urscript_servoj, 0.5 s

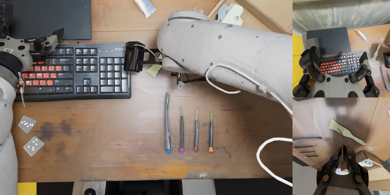R joints 23 -92 -63 -83 14 -15 33, 396 -73 58, 0 0 -100, 100 -9 0, 4. L joints 90 -85 -94 -126 77 -8 -64, 450 240 207, 78 -14 -61, -16 -99 3, 121. Camera 290 -6 858, 1 1 -100, 1 -100 -1
servoj([0.4039, -1.6120, -1.0932, -1.4501, 0.2495, -0.2565, 0.5738]) # right
rq_move(247) # right
servoj([1.5748, -1.4876, -1.6340, -2.1951, 1.3446, -0.1348, -1.1197]) # left
rq_move(0) # left

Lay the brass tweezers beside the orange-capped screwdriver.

servoj([0.4562, -1.4910, -1.0834, -1.7082, 0.4469, 0.0705, 0.5586]) # right
rq_move(255) # right
